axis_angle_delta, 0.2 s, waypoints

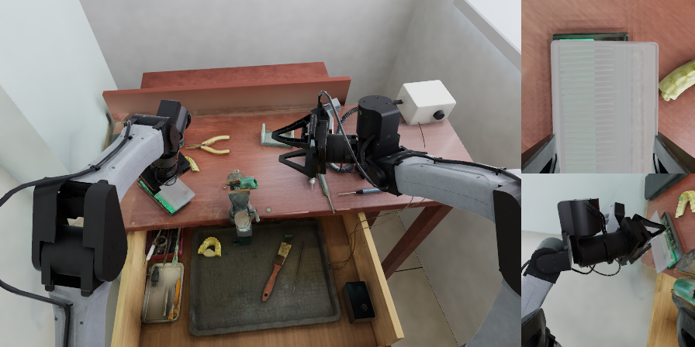R 430 -47 218, 30 94 -17, 11 -21 -97, 85. L 499 231 54, 26 24 -93, 63 -78 -2, 58. Camera -2 50 727, 59 -7 -81, -12 -99 0

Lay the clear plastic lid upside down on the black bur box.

right position: 0.0 0.0 0.0; gripper: 8.6
left position: 0.3 0.8 -0.8; rotation: 0.94 0.33 0.00 1.7; gripper: 4.8
